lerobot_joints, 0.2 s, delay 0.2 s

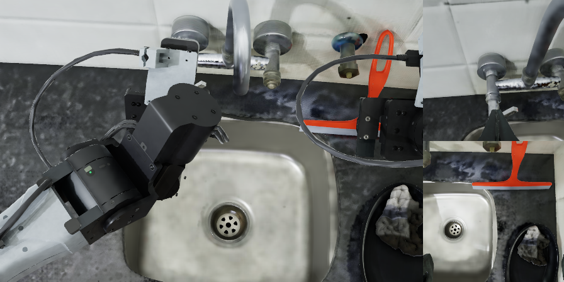R joints -12 78 99 -83 -6 -11, 281 -271 522, 48 1 -88, 2 -100 0, 98. L joints -48 79 72 -28 -42 -23, 338 22 505, 90 -1 -43, -3 -100 -4, 0. Camera 40 -47 1023, 38 3 -93, 7 -100 0
{"right_j1.pos": -11.9, "right_j2.pos": 77.6, "right_j3.pos": 98.9, "right_j4.pos": -83.3, "right_j5.pos": -6.0, "right_j6.pos": -11.1, "right_grip.pos": 100, "left_j1.pos": -48.0, "left_j2.pos": 78.7, "left_j3.pos": 71.6, "left_j4.pos": -28.4, "left_j5.pos": -41.6, "left_j6.pos": -22.6, "left_grip.pos": 0}

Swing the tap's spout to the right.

{"right_j1.pos": -11.9, "right_j2.pos": 77.6, "right_j3.pos": 98.9, "right_j4.pos": -83.3, "right_j5.pos": -6.0, "right_j6.pos": -11.1, "right_grip.pos": 100, "left_j1.pos": -54.5, "left_j2.pos": 90.6, "left_j3.pos": 79.8, "left_j4.pos": -22.5, "left_j5.pos": -50.4, "left_j6.pos": -25.6, "left_grip.pos": 0}
